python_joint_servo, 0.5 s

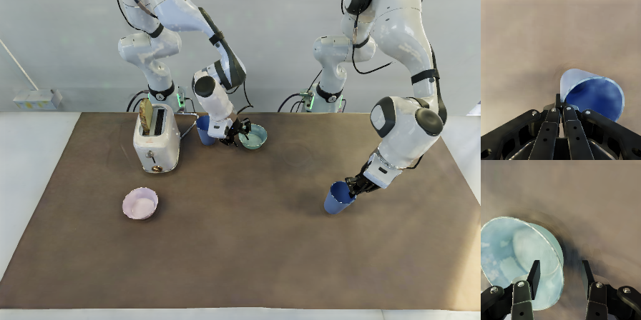R joints 18 4 23 -139 35 144 -10, 347 -25 37, -15 34 -93, 38 -85 -37, 49. L joints -5 17 -3 -104 -10 122 -3, 631 335 117, 1 -16 -99, 8 -98 16, 4. Camera 1047 -36 891, -58 1 -82, 0 100 1
right.servo_j([0.313, 0.071, 0.407, -2.424, 0.607, 2.518, -0.172])
right.gripper.move(0.049)
left.servo_j([-0.085, 0.299, -0.052, -1.820, -0.169, 2.125, -0.057])
left.gripper.move(0.004)

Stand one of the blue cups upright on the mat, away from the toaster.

right.servo_j([0.312, 0.068, 0.406, -2.425, 0.607, 2.513, -0.172])
right.gripper.move(0.048)
left.servo_j([-0.095, 0.338, -0.041, -1.808, -0.123, 2.147, -0.078])
left.gripper.move(0.000)
